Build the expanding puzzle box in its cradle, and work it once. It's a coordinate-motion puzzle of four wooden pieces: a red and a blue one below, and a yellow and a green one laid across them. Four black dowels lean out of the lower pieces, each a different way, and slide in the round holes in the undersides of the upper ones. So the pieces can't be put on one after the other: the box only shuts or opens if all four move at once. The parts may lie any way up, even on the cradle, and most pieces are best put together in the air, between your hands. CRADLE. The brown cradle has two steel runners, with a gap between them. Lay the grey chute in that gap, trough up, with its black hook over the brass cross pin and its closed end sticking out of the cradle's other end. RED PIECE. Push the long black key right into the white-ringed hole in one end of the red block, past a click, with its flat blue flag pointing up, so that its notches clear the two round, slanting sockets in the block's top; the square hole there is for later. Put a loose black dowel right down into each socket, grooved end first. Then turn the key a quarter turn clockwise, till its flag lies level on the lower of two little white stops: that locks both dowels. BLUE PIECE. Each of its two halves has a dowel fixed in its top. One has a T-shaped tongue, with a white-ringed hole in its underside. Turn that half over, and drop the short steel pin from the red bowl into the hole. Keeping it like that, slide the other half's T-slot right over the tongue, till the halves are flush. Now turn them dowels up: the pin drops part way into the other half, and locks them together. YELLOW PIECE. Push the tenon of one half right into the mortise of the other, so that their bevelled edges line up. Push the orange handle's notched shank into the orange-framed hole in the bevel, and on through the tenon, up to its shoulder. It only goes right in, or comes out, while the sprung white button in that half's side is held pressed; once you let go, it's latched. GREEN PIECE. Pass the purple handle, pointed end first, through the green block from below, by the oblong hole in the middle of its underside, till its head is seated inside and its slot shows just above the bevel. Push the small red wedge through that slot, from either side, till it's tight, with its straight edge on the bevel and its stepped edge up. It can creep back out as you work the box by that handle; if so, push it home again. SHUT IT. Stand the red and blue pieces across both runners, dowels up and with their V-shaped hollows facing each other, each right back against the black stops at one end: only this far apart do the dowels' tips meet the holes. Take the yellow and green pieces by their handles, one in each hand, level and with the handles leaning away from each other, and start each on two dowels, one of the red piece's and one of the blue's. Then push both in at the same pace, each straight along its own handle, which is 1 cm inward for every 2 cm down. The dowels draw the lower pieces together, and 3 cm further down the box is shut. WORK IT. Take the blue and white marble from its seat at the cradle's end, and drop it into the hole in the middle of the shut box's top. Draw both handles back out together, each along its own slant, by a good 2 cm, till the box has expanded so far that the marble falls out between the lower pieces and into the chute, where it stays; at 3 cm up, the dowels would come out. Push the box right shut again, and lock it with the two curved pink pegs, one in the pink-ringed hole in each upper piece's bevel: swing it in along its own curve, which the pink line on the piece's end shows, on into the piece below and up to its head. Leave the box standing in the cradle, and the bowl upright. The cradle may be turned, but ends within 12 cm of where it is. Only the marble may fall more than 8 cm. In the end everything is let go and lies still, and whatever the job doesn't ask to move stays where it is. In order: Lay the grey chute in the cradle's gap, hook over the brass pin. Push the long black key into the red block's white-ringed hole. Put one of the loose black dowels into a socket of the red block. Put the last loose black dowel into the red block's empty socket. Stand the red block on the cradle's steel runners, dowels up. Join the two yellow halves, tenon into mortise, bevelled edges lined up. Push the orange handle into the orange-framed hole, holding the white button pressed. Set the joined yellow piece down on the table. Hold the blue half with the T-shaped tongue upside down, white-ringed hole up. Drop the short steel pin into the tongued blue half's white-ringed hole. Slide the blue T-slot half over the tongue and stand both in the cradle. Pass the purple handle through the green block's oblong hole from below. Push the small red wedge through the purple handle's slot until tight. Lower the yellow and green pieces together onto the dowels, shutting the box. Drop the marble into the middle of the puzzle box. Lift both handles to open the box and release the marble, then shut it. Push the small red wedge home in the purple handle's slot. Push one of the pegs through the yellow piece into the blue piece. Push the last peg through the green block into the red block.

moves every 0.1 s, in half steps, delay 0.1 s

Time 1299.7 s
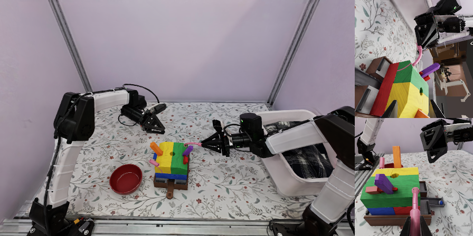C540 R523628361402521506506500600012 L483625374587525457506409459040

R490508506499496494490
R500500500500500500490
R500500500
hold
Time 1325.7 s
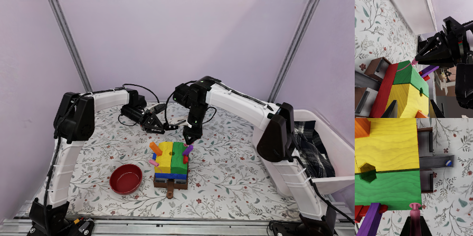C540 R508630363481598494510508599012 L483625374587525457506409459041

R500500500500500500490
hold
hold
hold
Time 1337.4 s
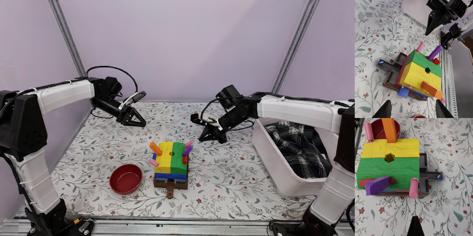C540 R519624362432573501502500600000 L465612371585549483516444419055

R480500493505500509500
R482502492504500507500
R480506493503500505500
R484506493
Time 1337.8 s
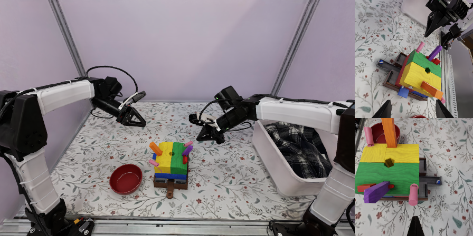C540 R517624362430571503501498600000 L465612371585549483516444419055

R484508493
R487512493
R490512494
R492512493
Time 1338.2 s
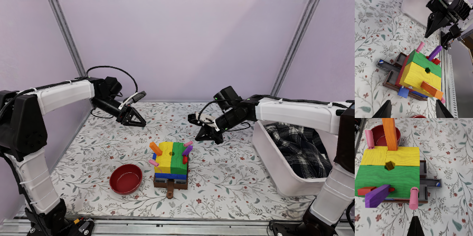C540 R516624362429570503501496600000 L465612371585549483516444419055

R492514493
R493514492
R494514494
R493514492
R494514494
R493514492
R493514492
R494514494
R494514494
R494514494
R494514494
R494514494
R494512494
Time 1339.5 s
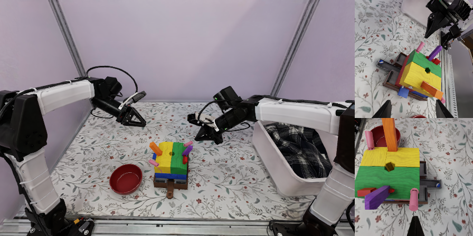C540 R515624362428570503501496600000 L465612371585549483516444419055

R495508496
R497504499
hold
hold
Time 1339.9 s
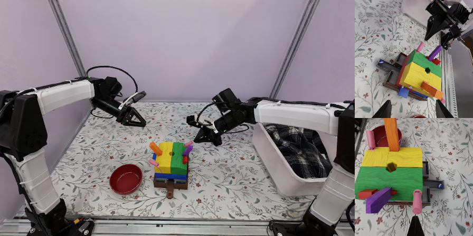C540 R515625361428569503501497600000 L465612371585549483516444419055

hold
R504502503
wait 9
R499504503
R496506505
R493508504
R491508505
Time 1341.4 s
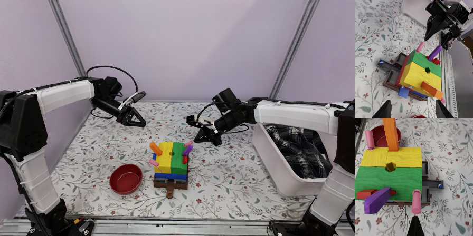C540 R515625361428569503501497600000 L465612371585549483516444419055

R489506504
R486504503
R486502503
R483502503
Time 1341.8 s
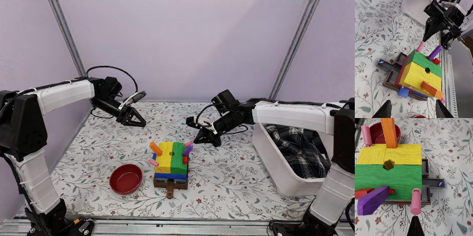C540 R514627361429570502501498600000 L465612371585549483516444419055

R485502502
R485502502
R487504501
R488506500
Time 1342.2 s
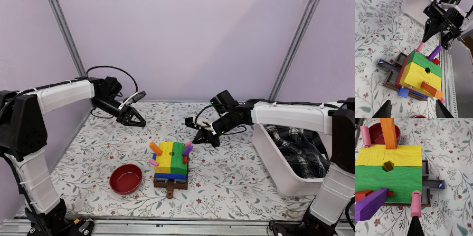C540 R514627361429570503501497600000 L465612371585549483516444419055

R489508497498500501500
R489510497
R490512494
R490514494496498497500
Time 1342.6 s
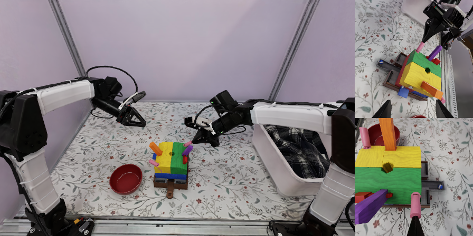C540 R513627362429570503501497600000 L465612371585549483516444419055

R491516491
R492520491
R491522489495498496500
R491524489495498496500
R490526487494498494500
R492528486493498495500
R492528486493498495500
R500500500500500500500
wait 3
R503500501
R506498503
R514490501
R521484500
R531468499500500500520
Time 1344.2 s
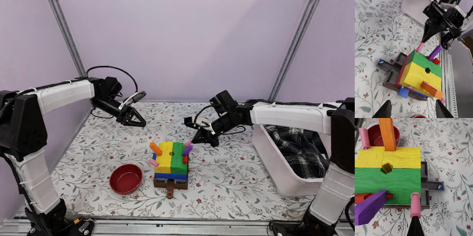C540 R513628362428570503501497600000 L465612371585549483516444419055

R541452500500500500520
R549426498501500502540
R551406497503498505531
R544394496504496507522
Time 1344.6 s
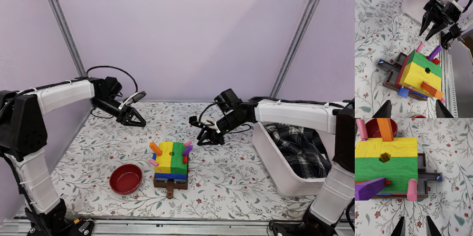C540 R519626363431572504504499600036 L465612371585549483516444419055

R539398492505494509506
R530418488501492506500
R522438483500492504500
R514452483500492504500
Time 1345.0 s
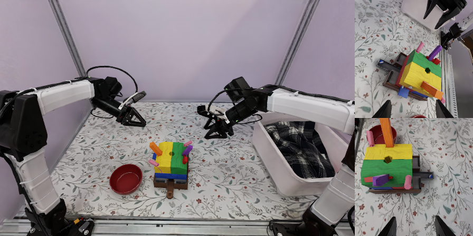C540 R524616364430572506504497600049 L465612371585549483516444419055

R506460485501494506500
R503462489502494508500
R501460493503496510500
R499458494503496510500
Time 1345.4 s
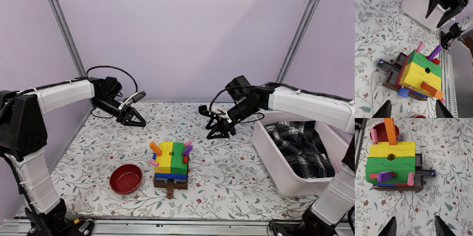C540 R526616363432573503503499600049 L465612371585549483516444419055

R499458494505496509500
R499458494505496509500
R499458494505496509500
R497458495506496510500
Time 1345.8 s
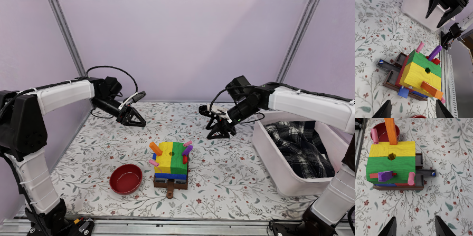C540 R526616363432573503503499600049 L465612371585549483516444419055

R498458497506496510500
R497458495506496510500
R497458495506496510500
R498458497506496510500
R498458497506496510500
R498458497506496510500
R498458497505496509500
R498458497505496509500
R498462497505498509500
R499468494504498507500
R499474494504498507500
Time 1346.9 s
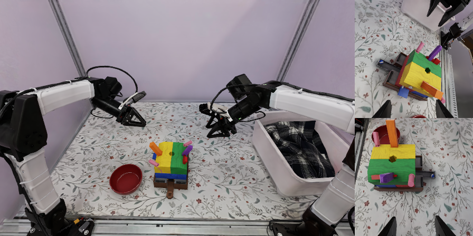C540 R526614363431572503502498600049 L465612371585549483516444419055

R500476496501498506500
R500478496501498506500
R500480496501498506500
R500480496
R500480496
R500480496
R500480496
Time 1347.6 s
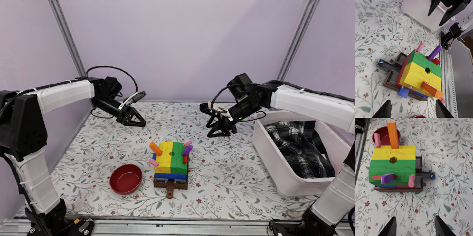C540 R526613363430571503502498600049 L465612371585549483516444419055

R500482496
R499486498
R499492498
hold
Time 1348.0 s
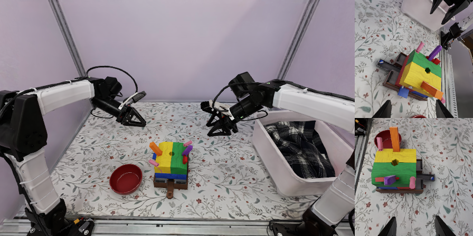C540 R526611362428570503502497600049 L465612371585549483516444419055

hold
hold
hold
hold
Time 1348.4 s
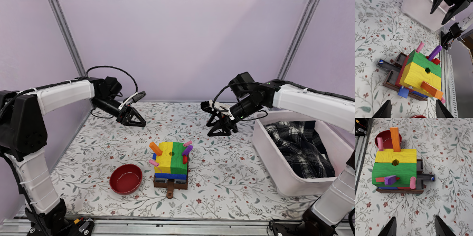C540 R526611362428570503502497600049 L465612371585549483516444419055

done
